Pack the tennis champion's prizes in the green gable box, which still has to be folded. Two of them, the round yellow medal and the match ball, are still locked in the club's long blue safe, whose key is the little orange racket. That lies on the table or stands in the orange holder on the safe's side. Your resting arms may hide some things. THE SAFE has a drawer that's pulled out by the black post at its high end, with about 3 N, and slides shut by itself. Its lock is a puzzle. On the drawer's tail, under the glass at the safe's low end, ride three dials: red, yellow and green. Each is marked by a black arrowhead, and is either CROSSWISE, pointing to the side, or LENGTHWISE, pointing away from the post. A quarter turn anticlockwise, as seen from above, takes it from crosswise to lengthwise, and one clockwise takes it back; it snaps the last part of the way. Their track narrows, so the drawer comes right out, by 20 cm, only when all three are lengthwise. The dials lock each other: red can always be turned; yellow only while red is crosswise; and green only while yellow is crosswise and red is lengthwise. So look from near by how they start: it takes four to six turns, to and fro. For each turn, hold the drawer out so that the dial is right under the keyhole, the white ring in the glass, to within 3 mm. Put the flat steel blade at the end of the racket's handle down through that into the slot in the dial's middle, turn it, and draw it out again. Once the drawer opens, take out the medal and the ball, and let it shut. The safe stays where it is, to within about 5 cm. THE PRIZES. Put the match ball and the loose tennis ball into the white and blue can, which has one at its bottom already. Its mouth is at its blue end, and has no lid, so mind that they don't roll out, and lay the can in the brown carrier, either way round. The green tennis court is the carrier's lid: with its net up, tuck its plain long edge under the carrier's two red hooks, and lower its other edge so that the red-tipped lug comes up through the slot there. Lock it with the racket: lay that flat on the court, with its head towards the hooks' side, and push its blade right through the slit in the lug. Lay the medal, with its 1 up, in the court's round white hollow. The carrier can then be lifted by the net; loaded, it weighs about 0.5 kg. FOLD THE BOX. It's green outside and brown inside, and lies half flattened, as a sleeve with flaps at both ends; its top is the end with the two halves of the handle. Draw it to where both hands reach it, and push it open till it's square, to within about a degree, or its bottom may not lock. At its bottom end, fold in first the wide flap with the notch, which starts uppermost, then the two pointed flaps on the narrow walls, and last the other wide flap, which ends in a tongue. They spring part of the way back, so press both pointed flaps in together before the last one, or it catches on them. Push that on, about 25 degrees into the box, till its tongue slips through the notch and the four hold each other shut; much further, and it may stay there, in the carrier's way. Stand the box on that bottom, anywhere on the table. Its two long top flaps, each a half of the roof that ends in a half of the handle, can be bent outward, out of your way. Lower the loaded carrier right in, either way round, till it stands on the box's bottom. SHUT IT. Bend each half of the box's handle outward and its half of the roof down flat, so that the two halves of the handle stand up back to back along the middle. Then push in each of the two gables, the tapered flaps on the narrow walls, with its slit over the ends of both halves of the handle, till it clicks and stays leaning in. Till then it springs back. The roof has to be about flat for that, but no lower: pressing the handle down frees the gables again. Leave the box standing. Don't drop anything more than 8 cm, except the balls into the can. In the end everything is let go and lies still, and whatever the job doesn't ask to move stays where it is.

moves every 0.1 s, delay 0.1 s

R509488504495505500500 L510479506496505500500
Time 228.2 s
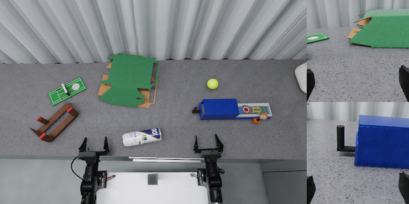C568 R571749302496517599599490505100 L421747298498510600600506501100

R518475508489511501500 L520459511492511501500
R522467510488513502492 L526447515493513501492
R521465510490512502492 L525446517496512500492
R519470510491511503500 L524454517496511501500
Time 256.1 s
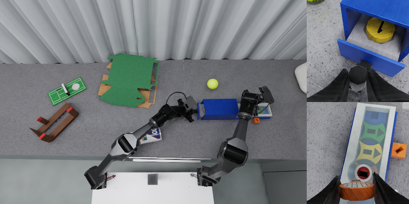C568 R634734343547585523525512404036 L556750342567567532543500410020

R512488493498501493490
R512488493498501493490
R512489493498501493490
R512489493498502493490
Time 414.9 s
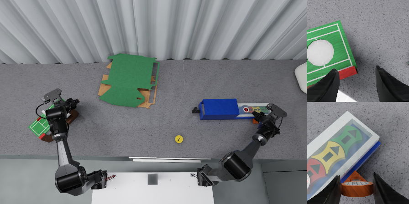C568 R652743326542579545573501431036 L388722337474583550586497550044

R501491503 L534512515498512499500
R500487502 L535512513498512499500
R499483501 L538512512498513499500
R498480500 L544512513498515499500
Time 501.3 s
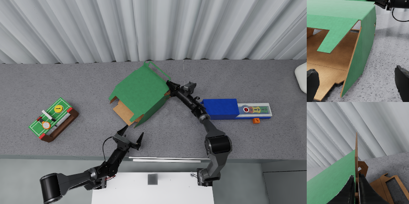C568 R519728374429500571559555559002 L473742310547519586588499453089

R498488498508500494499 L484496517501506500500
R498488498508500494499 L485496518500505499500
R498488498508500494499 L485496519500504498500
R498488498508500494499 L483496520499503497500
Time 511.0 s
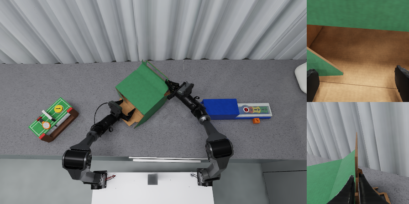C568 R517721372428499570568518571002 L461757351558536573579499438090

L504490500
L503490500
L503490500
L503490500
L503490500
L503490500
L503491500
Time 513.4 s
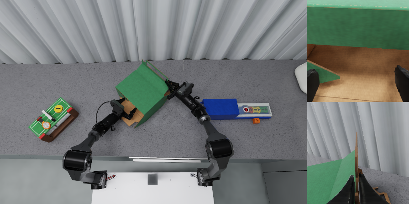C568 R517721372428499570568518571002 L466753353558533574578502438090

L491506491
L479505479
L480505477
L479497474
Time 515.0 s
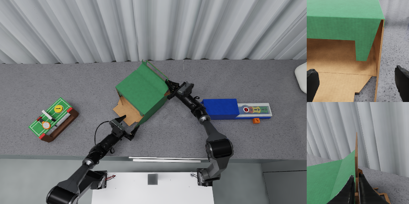C568 R517721372428499570568518571002 L470746321561530574577501436090

L495536511496499503500
L487525521497500501500
L482517524
L488511528
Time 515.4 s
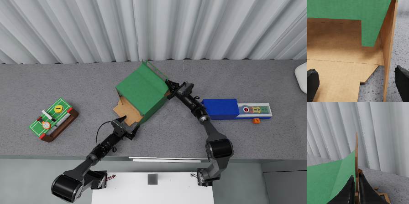C568 R517721372428499570568518571002 L467753325558533574578502438090

L494507530498502500500
L499507531
L502506530
L506506527
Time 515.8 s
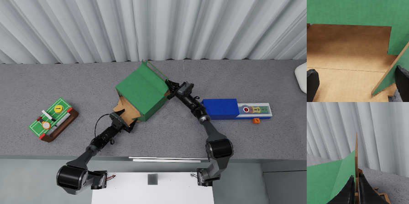C568 R517721372428499570568518571002 L466753337559533574578502437090

L509506524
L511507521
L512508521497500500500
L507508514
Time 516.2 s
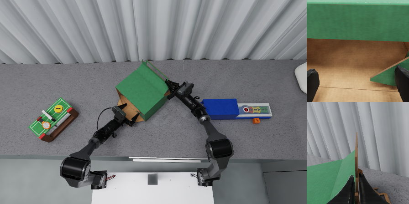C568 R517721372428499570568518571002 L468753344560532573577503436090

L502508507497499499500
L488508493497498500500
L476507483497498500500
L474507480497499500500
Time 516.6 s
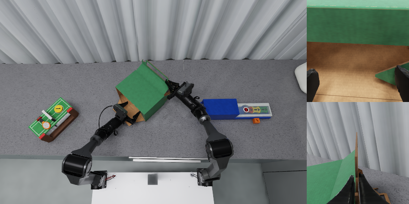C568 R517721372428499570568518571002 L468753345559533574578502437090

L471505478497500500500
L468505477497500500500
L464506475497500499500
L476508481496500499500
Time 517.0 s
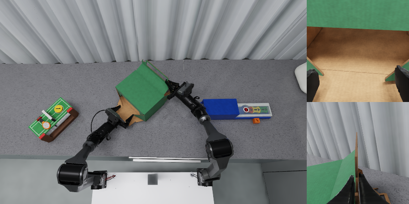C568 R517721372428499570568518571002 L458752339557533575579503439090

L481512481495501500500
L482516481494501501500
L480518480493501502500
L483518482493500501500
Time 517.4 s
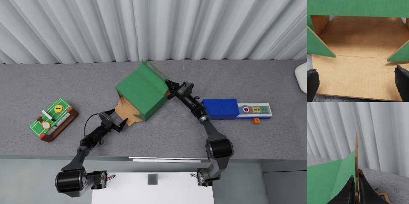C568 R517721372428499570568518571002 L450752334557534575578504438090

L488516486493500500500
L493519489493500500500
L495521492493500500500
L496522493493499500500
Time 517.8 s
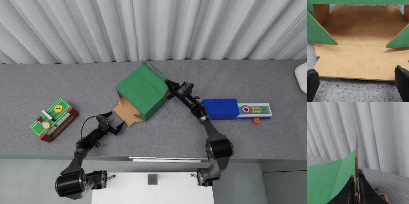C568 R517721372428499570568518571002 L447754330557537573577504437090

L496523494493499501500
L497524495492499501500
L496525495492499501500
L496526495492499501500
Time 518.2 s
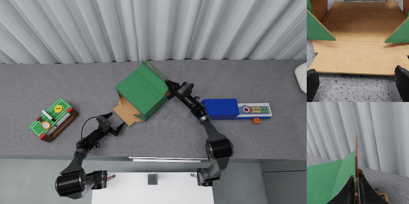C568 R517721372428499570568518571002 L447756329558538572577505436090

L496524495492499501500
L496521496493498500500
L496519496493498500500
L496519496493498500500
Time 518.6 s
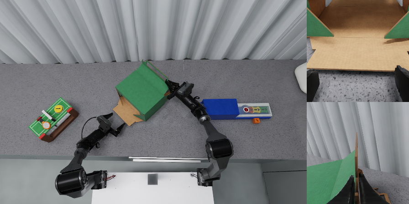C568 R517721372428499570568518571002 L447757329558540571576506435090

L495518496493498499500
L496518496493498499500
L496518496493498499500
L496518496493498499500
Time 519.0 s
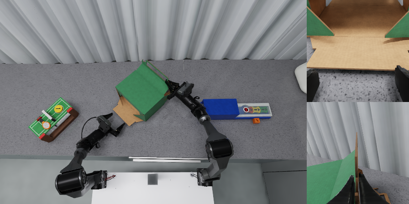C568 R517721372428499570568518571002 L447757329558540571576506435090

L497518496493498499500
L497517496493498499500
L497517496493498499500
L496517496493498499500
L496518496493498499500
L497517496493498499500
L497517496493498499500
L507522486491495499500
L517527477489492499500
L523530470488489500500
L513525478490491501500
L514517481493491502500
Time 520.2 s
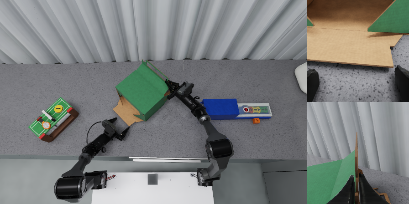C568 R517721372428499570568518571002 L454761322554543572579502439090

L521511480496491503500
L524508479498492504500
L515512482497493504500
L515513482497494504500
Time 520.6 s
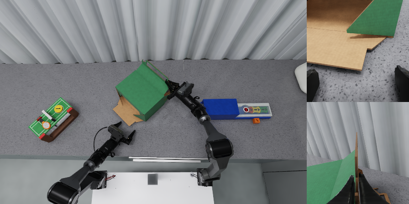C568 R517721372428499570568518571002 L462760317548543576584503446090

L511514485496496504500
L517511482498497506500
L521507481500496505500
L520504484502497506500
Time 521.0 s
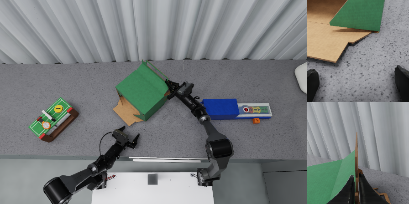C568 R517721372428499570568518571002 L468761311544545577586501450090

L517504494501495504500
L519504500501496503500
L520504502501497502500
L517505501502499503500
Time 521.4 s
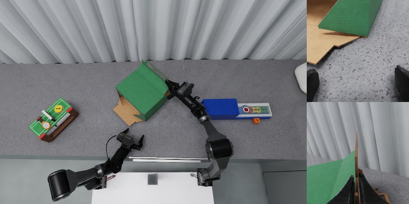C568 R517721372428499570568518571002 L474759309538544581591499458090

L513506504502501504500
L511507506502502504500
L511507507502503504500
L511507507502503503500
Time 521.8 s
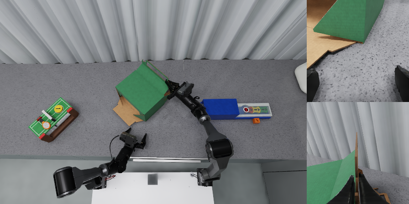C568 R517721372428499570568518571002 L477759310535544583592498462090

L510506508502503503500
L510505508502504503500
L509505506502504504500
L508507502502505505500
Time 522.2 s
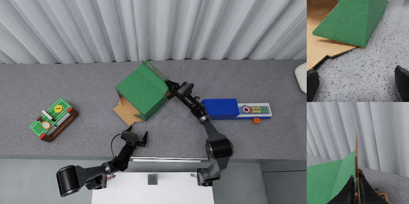C568 R517721372428499570568518571002 L478759313534543584593496464090

L508508500501505505500
L507508500501505505500
L507507499502506505500
L506508499501505505500
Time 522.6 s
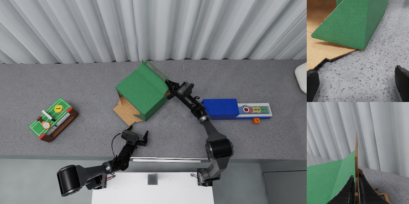C568 R517721372428499570568518571002 L479758314534543584593495465090

L505509499501505505500
L506509499501506505500
L506509499501505505500
L506509499501505506500
L506509498501506506500
L506508499502506506500
L506508499501506505500
L506508498501506505500
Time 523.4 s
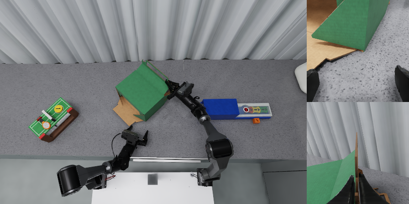C568 R517721372428499570568518571002 L479758314533543584594495465090

L504509500501506505500
L503509502501506505500
L501509503501506505500
L500509503501506506500
L502510500501506506500
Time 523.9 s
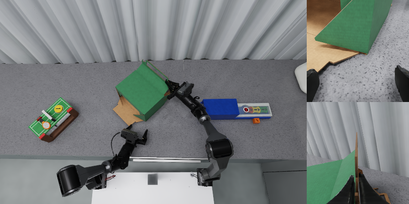C568 R517721372428499570568518571002 L478758315533542584594495466090

L503510498501506506500
L504510497500506505500
L504510497500506505500
L504510497500506505500
L504510497501506505500
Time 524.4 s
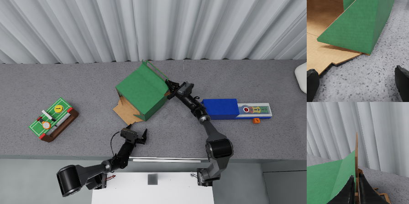C568 R517721372428499570568518571002 L477758316533542584594496466090

L504510497501506505500
L504509497501506505500
L504509497501506506500
L504509497501506506500
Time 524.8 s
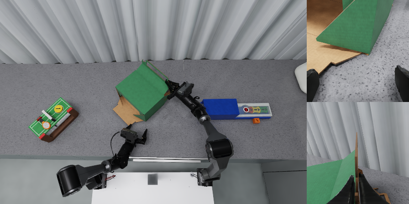C568 R517721372428499570568518571002 L478758316533542584594495465090

L504509497501506506500
L504509497501506506500
L504509497501506506500
L504509497501506506500
L504509498500505505500
L503507498500504504500
L502504499500502502500
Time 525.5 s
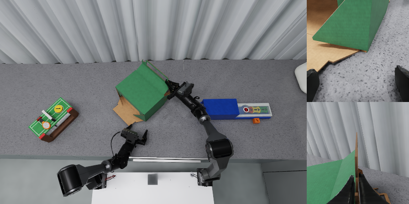C568 R517721372428499570568518571002 L478760315535543583592499462090

L501503500
L501503500
L501502500
hold
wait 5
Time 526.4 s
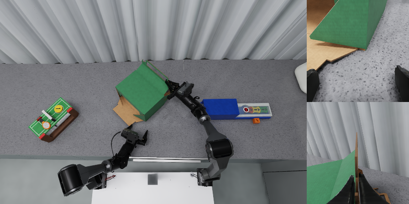C568 R517721372428499570568518571002 L478760315536543583592500461090

hold
hold
hold
L498500501
L497500503
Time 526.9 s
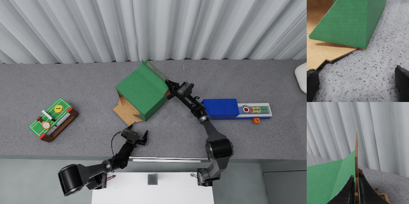C568 R517721372428499570568518571002 L478760315536543583592500460090

L496500503
L497500503
L498499502
L498498502
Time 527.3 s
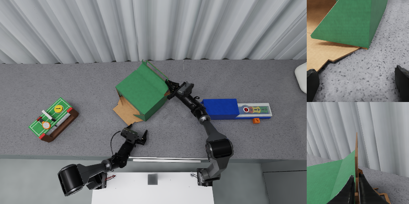C568 R517721372428499570568518571002 L478761316536544582592501460090

L498498502
L498497502
L498497502
L498497502
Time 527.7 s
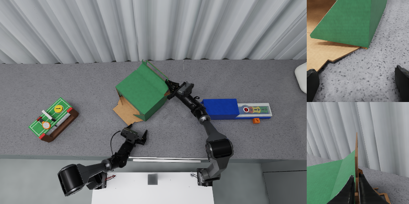C568 R517721372428499570568518571002 L478761316536544582591501460090

L498497501
L498497501
L498498501
L498498501
L498497501
L498497501
L498498501
L498498501
L498497501
L497497503
L496496504
L495495505
L495494505
L496494504
L498495502
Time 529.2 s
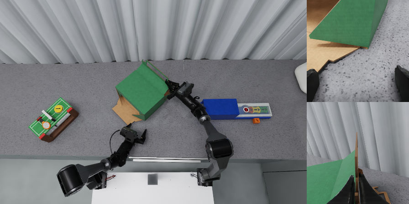C568 R517721372428499570568519571002 L476761317536545582592501460090

L499495501
L499495501
L499495501
L499495501
L499496501
L499496501
L499497501
L499497501
L499497501
L499497501
L499497501
L499497501
hold
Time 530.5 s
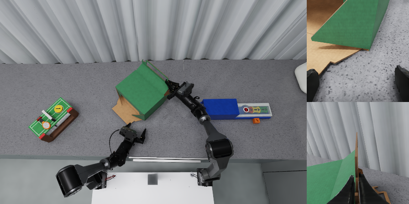C568 R517721372428499570568519571002 L476760318536544582592500460090

hold
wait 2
L499500487500502501500
L497500476500503501500
L483501478500505501500
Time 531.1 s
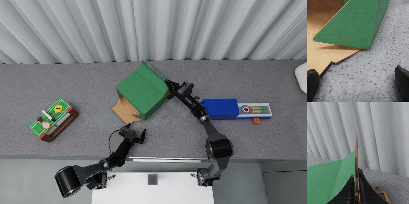C568 R517721372428499570568519571002 L475760316536544582592500460090

L470501486500506501500
L466501503500507499500
L473502513500507498500
L484504512499506499500
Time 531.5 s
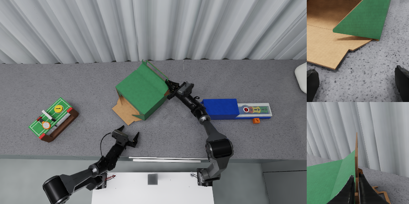C568 R517721372428499570568519571002 L465759314540542581590500456090

L484503514498506499500
L481503517499506500500
L483504514498505499500
L484505515498507499500
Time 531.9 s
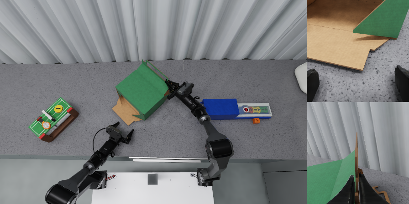C568 R517721372428499570568519571002 L458760318544543579587501450090

L483502518499506498500
L486499517499504496500
L488499515499504497500
L488499515499503497500
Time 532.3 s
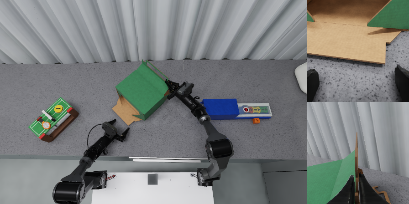C568 R517721372428499570568519571002 L452761322550544574582503443090

L487499516499502497500
L489499515499501497500
L490498514499500496500
L490498513499499496500
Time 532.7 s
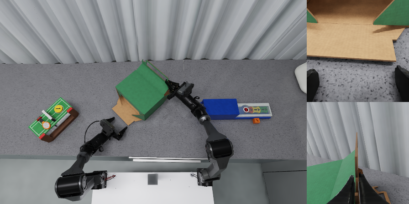C568 R517721372428499570568519571002 L449762324555545570578504437090

L490498513499498496500
L490498513500498496500
L490499514500497496500
L492498512500496496500
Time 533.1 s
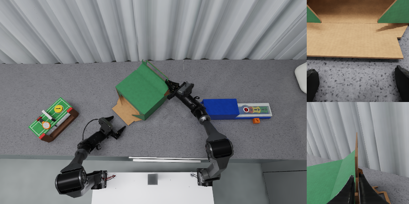C568 R517721372428499570568519571002 L447762326557546568575504434090

L494497511500496496500
L495497510500496496500
L495497509500495496500
L495497509500495496500
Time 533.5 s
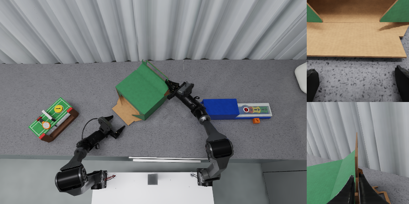C568 R517721372428499570568519571002 L447763326558546567574504433090

L495497509500494496500
L495497509500494496500
L495497509500495496500
L495497509500495496500
L495497509499494496500
L495497509499494496500
L495497510499494496500
L495497510500494496500
R499500501 L496498512500494496500
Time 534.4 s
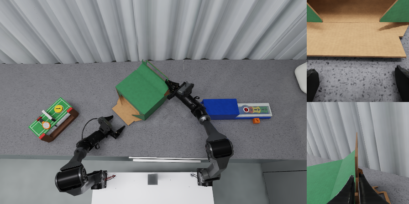C568 R517721372428499570568519571002 L447762326559545567574504433090

L498500514500494496500
R499500502 L498500516500494496500
R499500503 L499500517500494496500
R499500503 L498500514500494497500
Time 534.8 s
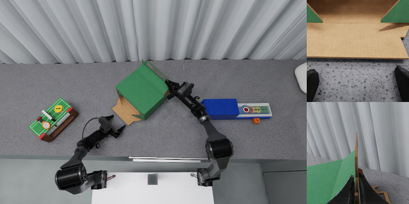C568 R517721372428499570568519571002 L447763328559545567574503433090

R499500503 L496500512499494497500
R499500503 L495500510499494497500
R500500503 L495500510499494497500
R500500503 L495500510499494497500
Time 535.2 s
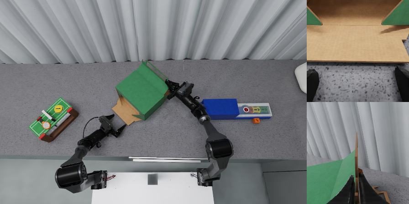C568 R517721372428499570568519571002 L448763328559544567574503433090

R500500503 L495500510499494497500
R500500503 L494500510499494497500
R500500503 L494500510499494497500
R500500503 L495500508499494498500
R500500502 L495500507499495498500
L495500507499495498500
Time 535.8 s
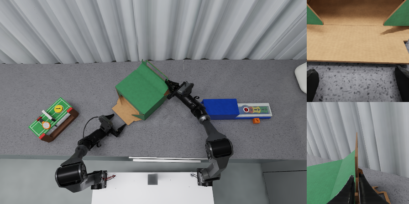C568 R516721372428498570568518571002 L448763329559544568575502434090

L495499507500495498500
L495499507500495498500
L495499507500495498500
L496500506499495498500
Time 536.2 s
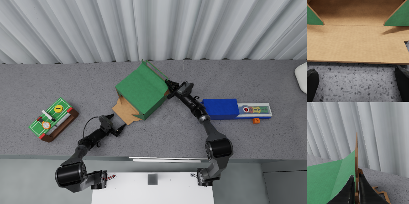C568 R516721372428498570568518571002 L448763329558544568575503434090

L496500506499495498500
L496500506499495498500
L495500506499496498500
L495500506499496498500
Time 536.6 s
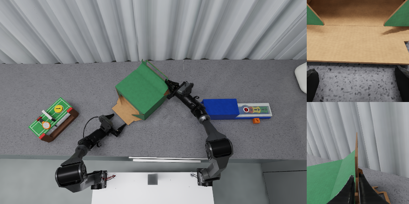C568 R516721372428499570568518571002 L448763329558544568575503434090

L495500506499495498500
L496500505499496498500
L496500505499496498500
L499500510499495498500
L502500513499495498500
L503500513499495498500
L502500513499495498500
R499501499 L502499513500496498500
